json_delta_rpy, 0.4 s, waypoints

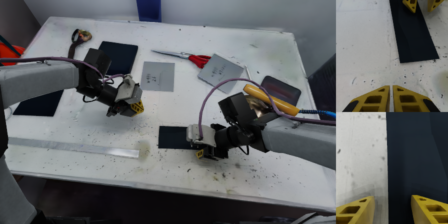R 243 -105 18, 4 57 -82, 100 -3 2, 37. L 345 88 72, -10 -79 -60, -99 12 1, 3. Camera 51 -10 600, 48 1 -88, 2 -100 0

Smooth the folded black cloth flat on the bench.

{"right": {"position": {"x": -4.9, "y": -0.3, "z": -7.7}, "rotation": {"roll": -0.2, "pitch": 2.1, "yaw": 0.5}, "grip": 0.40}, "left": {"position": {"x": -7.4, "y": 1.6, "z": 3.7}, "rotation": {"roll": -1.1, "pitch": 0.5, "yaw": -0.7}}}
